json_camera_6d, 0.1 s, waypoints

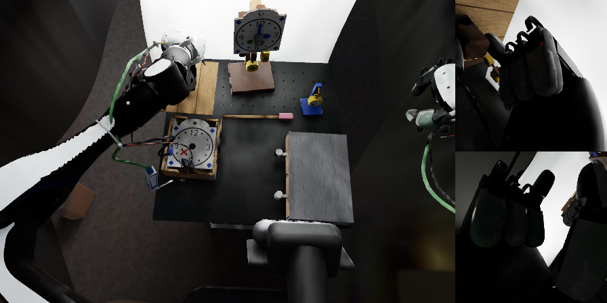R 385 -101 633, -50 -12 86, -24 97 -1, 28, tips 40 98 69, 43 48 77, 23 76 1, 39 72 -12, 53 71 -25. L -95 -178 749, 34 37 86, 8 -93 37, 25, tips 33 -98 75, 36 -51 82, 15 -76 10, 30 -76 -4, 44 -76 -15. Camera 784, 0 -36 -93
{"right": {"position": [0.385, -0.101, 0.633], "rotation": [0.832, 0.214, 0.511, -0.244, 0.970, -0.009], "gripper": 0.028, "thumb": [0.040, 0.098, 0.069], "index": [0.043, 0.048, 0.077], "middle": [0.023, 0.076, 0.001], "ring": [0.039, 0.072, -0.012], "little": [0.053, 0.071, -0.025]}, "left": {"position": [-0.095, -0.178, 0.749], "rotation": [-0.936, 0.053, 0.349, 0.084, -0.927, 0.366], "gripper": 0.025, "thumb": [0.033, -0.098, 0.075], "index": [0.036, -0.051, 0.082], "middle": [0.015, -0.076, 0.010], "ring": [0.030, -0.076, -0.004], "little": [0.044, -0.076, -0.015]}}

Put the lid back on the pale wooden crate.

{"right": {"position": [0.388, -0.100, 0.633], "rotation": [0.829, 0.223, 0.512, -0.254, 0.967, -0.010], "gripper": 0.035, "thumb": [0.040, 0.098, 0.068], "index": [0.043, 0.048, 0.076], "middle": [0.023, 0.076, 0.001], "ring": [0.039, 0.072, -0.012], "little": [0.053, 0.071, -0.025]}, "left": {"position": [-0.098, -0.160, 0.725], "rotation": [-0.933, 0.083, 0.349, 0.044, -0.939, 0.341], "gripper": 0.000, "thumb": [0.033, -0.098, 0.075], "index": [0.036, -0.051, 0.082], "middle": [0.015, -0.076, 0.010], "ring": [0.030, -0.076, -0.004], "little": [0.044, -0.076, -0.015]}}
